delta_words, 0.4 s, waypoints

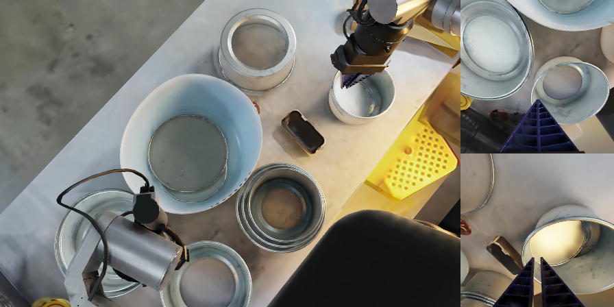R 262 997 398, -18 97 -14, 98 19 10, 11. L -134 919 7, 0 100 0, 100 0 9, 0. Camera 1087, 0 97 23, 100 0 0

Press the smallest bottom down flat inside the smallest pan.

R down 35 away 1 tipleft 1 close 1 L right 0 tipaway 0
